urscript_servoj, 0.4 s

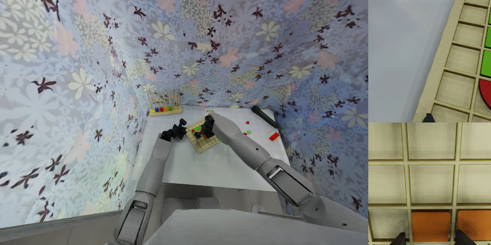R joints -26 -22 46 76 56 -6 82, 557 -104 22, 0 0 -100, 88 48 0, 34. L joints 4 6 -12 -75 -12 15 35, 614 50 19, 60 -59 -55, -71 -71 -1, 0. Torso joints -205. Base. Camera 162 61 824, 53 0 -85, -1 -100 0
servoj([-0.4512, -0.3863, 0.8016, 1.3346, 0.9814, -0.1035, 1.4320]) # right
rq_move(160) # right
servoj([0.0754, 0.1035, -0.2166, -1.3071, -0.2179, 0.2665, 0.6049]) # left
rq_move(255) # left
set_torso([-0.205])
set_base([0.000, 0.000, 0.0000])

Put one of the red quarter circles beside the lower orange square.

servoj([-0.4470, -0.4349, 0.7541, 1.4313, 0.9581, -0.1552, 1.4926]) # right
rq_move(115) # right
servoj([0.0707, 0.1046, -0.2193, -1.2998, -0.2258, 0.2849, 0.5988]) # left
set_base([0.000, 0.000, -0.0001])
